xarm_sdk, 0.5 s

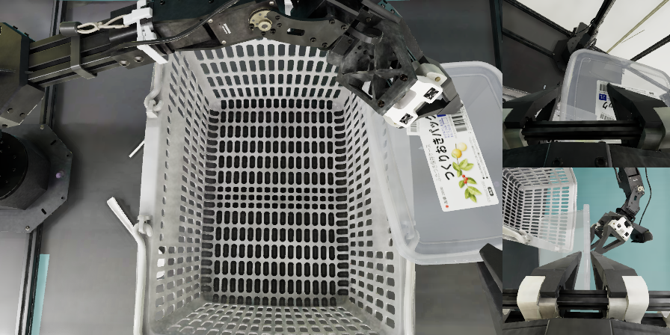R -149 -209 376, 74 66 -13, 14 5 99, 9. L 38 -178 358, -8 -83 -55, -86 -23 46, 65. Camera -163 -14 793, 24 6 -97, 3 -100 -5
right.set_servo_cartesian([-149.3, -208.8, 376.2, 97.7, -3.2, 131.1])
right.set_gripper_position(110)
left.set_servo_cartesian([38.2, -178.2, 358.2, 140.3, -44.0, -45.3])
left.set_gripper_position(834)

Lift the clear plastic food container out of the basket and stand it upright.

right.set_servo_cartesian([-158.4, -275.2, 372.5, 96.9, -3.5, 133.7])
right.set_gripper_position(0)
left.set_servo_cartesian([22.9, -224.0, 366.6, 133.0, -51.1, -35.9])
left.set_gripper_position(817)
